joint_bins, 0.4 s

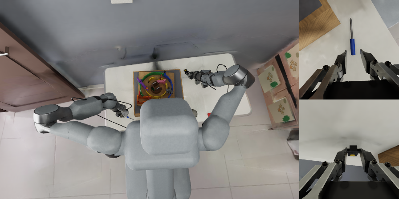R joints 27 53 -130 71 -63 -13 6, 597 -317 15, 57 28 -78, -44 90 0, 30. L joints -13 -22 90 -114 0 15 46, 247 237 44, -9 -17 -98, -89 46 0, 28. Camera -43 50 1316, 31 -1 -95, -5 -100 0

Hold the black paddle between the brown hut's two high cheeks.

125 129 129 125 128 127 129 77 128 128 128 128 128 128 128 74
